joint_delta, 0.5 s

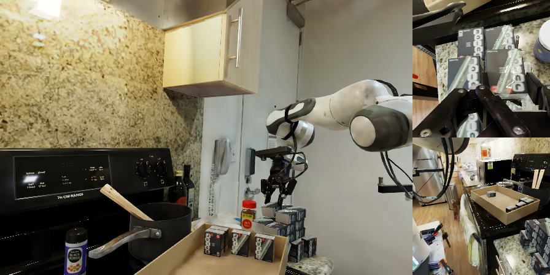R joints -34 42 -21 -64 38 75 61, 519 -372 106, 2 60 -80, 92 -32 -21, 48. Camera 330 532 325, 46 -89 0, -89 -46 5

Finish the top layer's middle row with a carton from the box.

R503497498495499502500515
